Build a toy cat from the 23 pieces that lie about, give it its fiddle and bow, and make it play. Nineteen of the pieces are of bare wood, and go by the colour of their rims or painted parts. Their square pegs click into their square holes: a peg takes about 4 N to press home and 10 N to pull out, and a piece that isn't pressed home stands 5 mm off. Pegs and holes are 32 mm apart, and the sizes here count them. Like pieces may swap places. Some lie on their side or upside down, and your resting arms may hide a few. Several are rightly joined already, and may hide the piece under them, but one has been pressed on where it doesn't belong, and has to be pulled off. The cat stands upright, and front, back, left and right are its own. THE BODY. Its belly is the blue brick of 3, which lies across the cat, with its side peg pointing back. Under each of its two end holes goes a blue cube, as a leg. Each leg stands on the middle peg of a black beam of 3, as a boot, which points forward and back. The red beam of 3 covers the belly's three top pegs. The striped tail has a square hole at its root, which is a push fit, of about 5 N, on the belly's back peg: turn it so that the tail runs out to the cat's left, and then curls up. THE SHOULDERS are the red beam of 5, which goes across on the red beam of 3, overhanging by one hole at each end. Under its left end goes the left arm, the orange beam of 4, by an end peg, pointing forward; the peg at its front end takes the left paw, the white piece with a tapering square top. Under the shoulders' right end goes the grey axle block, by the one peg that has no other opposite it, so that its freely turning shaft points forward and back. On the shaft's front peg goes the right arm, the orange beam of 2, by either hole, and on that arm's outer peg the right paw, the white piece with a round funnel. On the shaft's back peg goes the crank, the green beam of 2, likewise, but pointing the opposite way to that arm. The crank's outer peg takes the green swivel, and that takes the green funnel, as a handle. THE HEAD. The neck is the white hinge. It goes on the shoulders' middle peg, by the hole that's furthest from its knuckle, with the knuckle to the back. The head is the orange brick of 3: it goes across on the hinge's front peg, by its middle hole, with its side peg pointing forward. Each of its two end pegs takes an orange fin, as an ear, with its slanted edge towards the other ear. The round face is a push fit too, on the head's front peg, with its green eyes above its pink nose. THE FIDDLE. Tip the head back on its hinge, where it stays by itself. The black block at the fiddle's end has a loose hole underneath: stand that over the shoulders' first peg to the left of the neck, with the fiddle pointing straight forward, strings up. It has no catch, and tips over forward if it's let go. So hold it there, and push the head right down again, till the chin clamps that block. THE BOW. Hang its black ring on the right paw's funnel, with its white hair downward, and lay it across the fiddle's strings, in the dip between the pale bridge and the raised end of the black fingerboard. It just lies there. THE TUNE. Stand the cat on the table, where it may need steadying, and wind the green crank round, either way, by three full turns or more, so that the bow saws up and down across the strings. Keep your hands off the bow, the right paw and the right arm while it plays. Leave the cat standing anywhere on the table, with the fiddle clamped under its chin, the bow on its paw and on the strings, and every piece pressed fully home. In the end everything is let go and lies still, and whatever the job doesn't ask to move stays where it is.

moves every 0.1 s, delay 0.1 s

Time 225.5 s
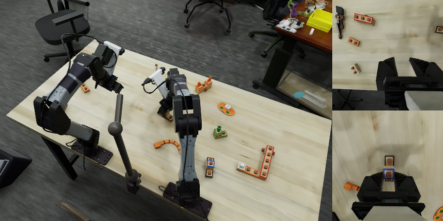C551 R499755453478596520561497580031 L438719464512591539587510451051

R503494500
R503494500
R503494500
R503494500
R503494500
R503494500
R503494500
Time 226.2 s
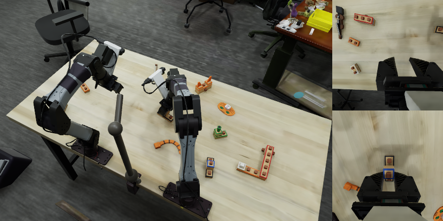C551 R499755453479596520561497579031 L438719464512591539587510451051

R502494500
R500494501
R499495500
R499496500
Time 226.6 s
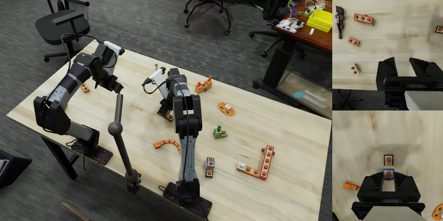C551 R500755453480596521561495579031 L438719464512591539587510451051

R499497500
R499497500
R499497500
R498497500
R498497500
R499497500
R499497500
R499497500
R498498500
R498499500
R497501500499500501490
R497502500
R497504500
R497505500
R497507500498500501490
R497509500
R497508500
R497508500
R497508500
R497508500
R497508500
R497508500
R497508500
R497507500
R497505500
R498504500
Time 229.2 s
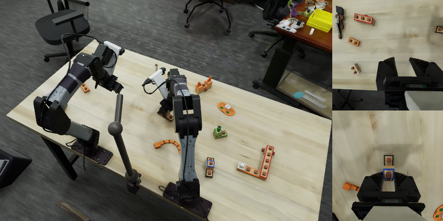C551 R500756453480596520561496579031 L438719464512591539587510451051

R498503500
R498502500
R498501501
hold
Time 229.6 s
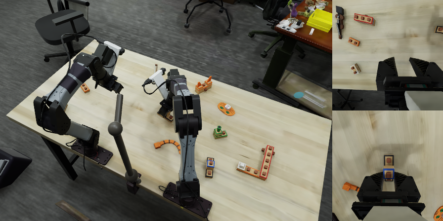C551 R500756453480596520561497579031 L438719464512591539587510451051

R500507497497500499490
R502512493496500499490
R504519488494500498490
R506526484491500497490
R508531477488500495490
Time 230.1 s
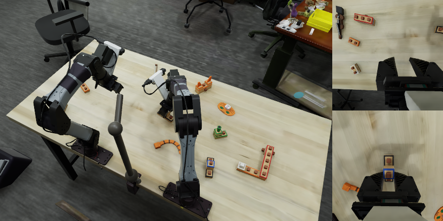C551 R500758453480596520561497579031 L438719464512591539587510451051

R510535472486500494490
R512539468483500493490
R514544463481500492490
R514543463481500492490
R513543463481500492490
R513543463481500492490
R513543463481500492490
R513543463481500492490
R513543463481500492490
R513543463481500492490
R513543463481500492490
R513543463481500492490
R513543463481500492490
R508530475487500495490
R504516488494500497490
R501508495497500499490
R499500503501500500490
R499500502501500500521 L497502506498495499500
R500501501500500500521 L495504513497490498500
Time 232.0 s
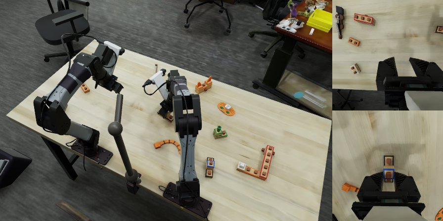C551 R500758453480596519562497579031 L438719464511591539587510451051

R501491500500500500519 L491508526495480496500
R503481499 L491510538494473494500
R512465490500506498500 L488511551495464493500
R520451483501511497500 L485512559496458492500
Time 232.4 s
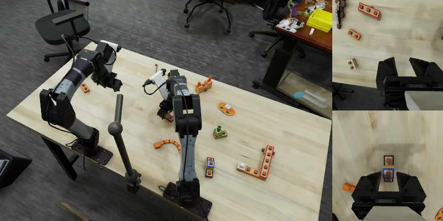C551 R500757452480596519562498578050 L433724473505595531596504473051

R537445466503521495500 L482513563497455493500
R552443454504528493500 L479514565498453495500
R562449444504535492500 L477516566499451497507
R565456444504539491500 L474518567499450499507
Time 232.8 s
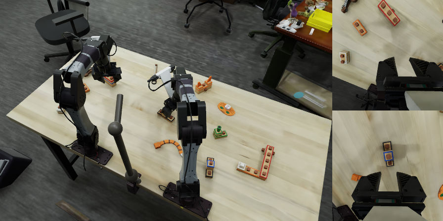C551 R511741440488596525579494562050 L427730493497597525598498518054

R565462445505543492500 L471520567500452500508
R565464445506545493500 L469521566500454502505
R564464445507546495500 L470520555500462502506
R561465445509547497500 L473519547499469503500
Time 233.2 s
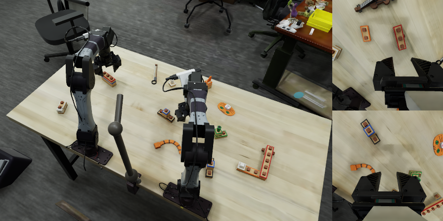C551 R526731426503595532595487527050 L420736514490597522584496554062

R553469446509544498500 L478521529498478503500
R545474447509541500500 L482522518498484503500
R536479453508535501500 L487524504497490503500
R530483458507530501500 L490522502497494503500
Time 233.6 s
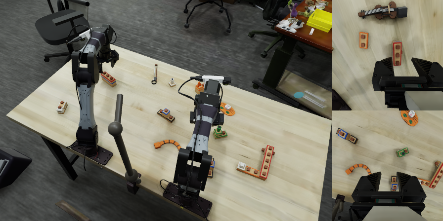C551 R542721409520591537597488477050 L414743525485597520570496572065

R522487467505524501500 L491519502498496504500
R517489474504519501500 L492521500497497504500
R511493484503512500500 L492521498497498504500
R506495490502507499500 L492518498497498504500
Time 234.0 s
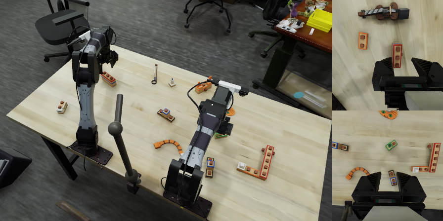C551 R548718401526590536589492456050 L413745526485597521568495573065

R503496494501503498500 L492514498497498503500
R502496495 L493510499497498503500
R502496495 L493510498497498503500
R502496496 L494510498497499503500
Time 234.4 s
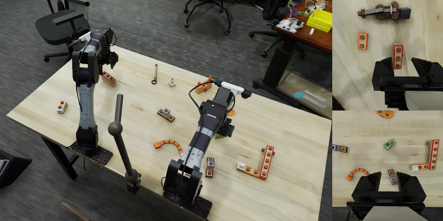C551 R548718401526590536589493455050 L413746526485597520568495573065

R502496496 L494510498497499503500
R502496496 L494510498497499504500
R503496496 L494510498497499503500
R503496496 L494510498497499503500
R502496496 L494510498497499503500
R502496496 L494510498497499503500
R502496496 L494510498497499503500
R502496496 L494509498497499503500
R502496496 L496507498497499503500
R502496496 L497503498
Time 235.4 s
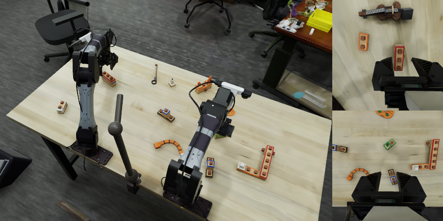C551 R548718401526590536589493454050 L412748526483597519568498574065

R502496496 L498500498
R503497497 L499498499
R503499498 L500497499
R502500499 L500497499
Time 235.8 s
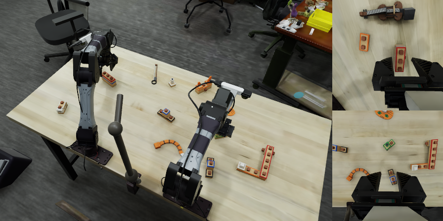C551 R548717400527589537588493454050 L412749526482597518567499574065

R502500499 L500497499
R502500499 L500497499
R502500499 L500497499
R502500499 L500498500
R502500499 L500497500
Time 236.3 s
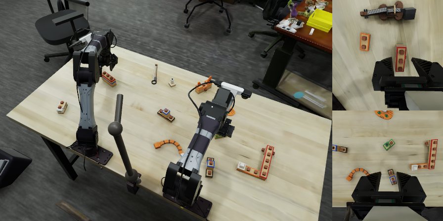C551 R548717400527589537588492454050 L411749526482597517567500574065

L500497500
L501497500
L499505502
L498512503
L497518505
L496524504499499501500
L496525503
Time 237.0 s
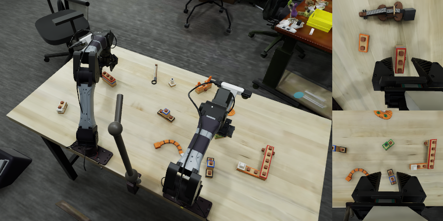C551 R548717400528589536588491454050 L411751527482597518567499574065

L497523503
L497519502
L497516503
L497514502
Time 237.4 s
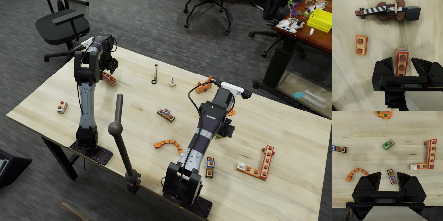C551 R549717400528589536588491454050 L410758527481597516567500575065

L497513502
L498510500
L498507499
L499505498
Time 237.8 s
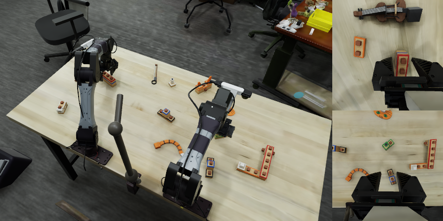C551 R549717400528589536588491454050 L410760528481597517566500575065

L499505498
L499505498
L499505497
L499505497
L499505497
L499505497
L499505497
L499505497
L499504497
L499503498
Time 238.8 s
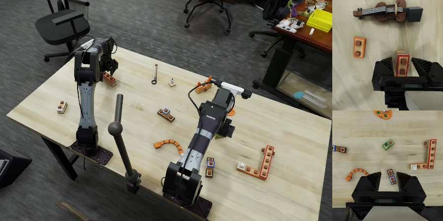C551 R549717400528589536588491454050 L410761528481597517566500575065

L499502499
L499502499
L499502499
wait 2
L500501500500500500460
L500501500500500500460
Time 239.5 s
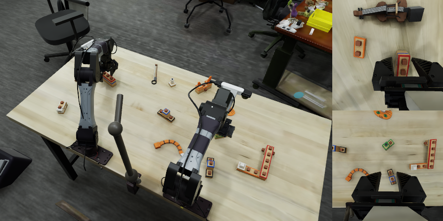C551 R549717400528589536588491454050 L410761528481597517566500575046

L500501499500500500460
L500501499500500500470
L500501500500500500470
L501501500500500500470
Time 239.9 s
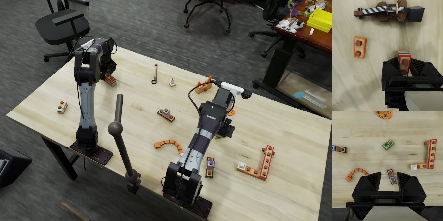C551 R549717400528589536588491454050 L410761528481597517566500575031

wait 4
L500491499
L500481499
L508470489499506499490
L515459481498512497490
L531461463498521496490
L545462446498528494490
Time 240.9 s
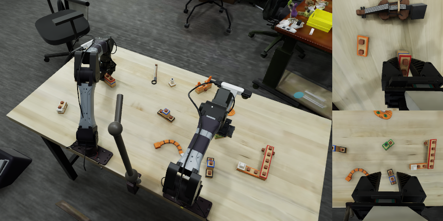C551 R549717400528589536588491454050 L410759523481597513570504571031

L558468436498534492490
L564474441500537491490
L564480444501539490490
L563483445501540490490
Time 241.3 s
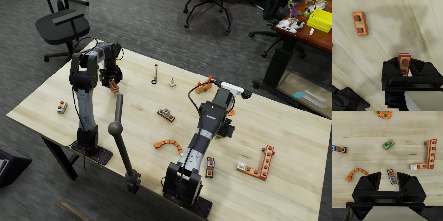C551 R549717400528589536588491454050 L425755503488599510588506547031

L564483446502543489490
L565482446503544489490
L564482445504546489490
L563483444505546489490
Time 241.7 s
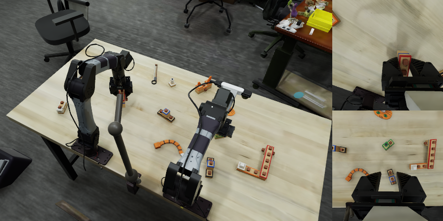C551 R549717400528589536588491454050 L446754480500600510600500500031

L561484443505547489490
L559485443506546490490
L555485442506546490490
L553485440507546491490
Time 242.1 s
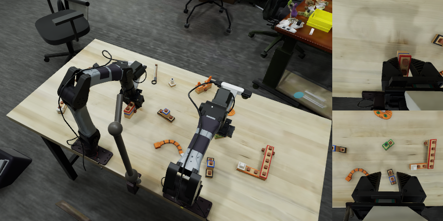C551 R549717400528589536588491454050 L464753460509599510589497454031

L547485440507543492490
L543486440507541492490
L535488447507536493490
L530489454506531493490
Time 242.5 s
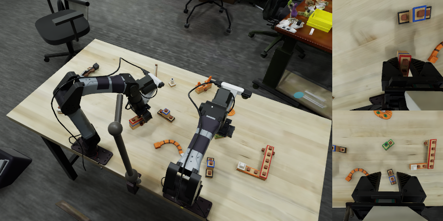C551 R549717400528589536588491454050 L477752438516598509559498420031

L523494469506522494490
L519499480505516494490
L514502491504509494490
L512503497502505494490
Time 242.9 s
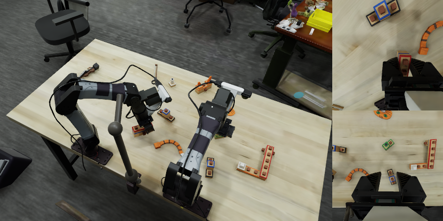C551 R549717400528589536588491454050 L481755429518598509542501409031

L511502500502503494490
L511502500501502494490
L510499499501502495490
L509496499500502495490
